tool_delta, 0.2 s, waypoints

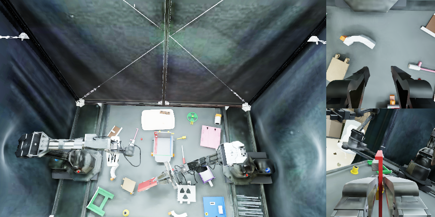R -22 1126 109, -92 3 -38, -37 -36 86, 6. L -242 1082 242, -1 100 0, 2 0 100, 34. Camera 1254, 2 90 44, 100 -2 0

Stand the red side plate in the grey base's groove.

R508525491477500517494 L500500500500500500501
